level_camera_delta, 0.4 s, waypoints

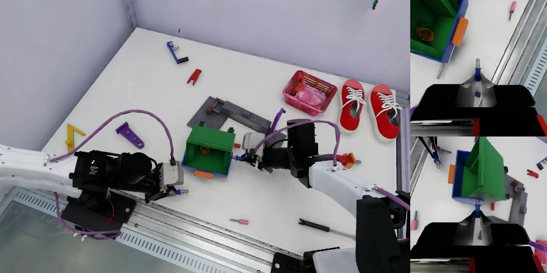R 120 720 373, -82 47 32, 21 -27 94, 11. L -86 764 288, 79 60 10, 10 3 -99, 11. Camera 800, 1 85 53, 100 -1 0

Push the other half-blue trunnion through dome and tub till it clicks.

R500500500500500500489 L444461524504525530489
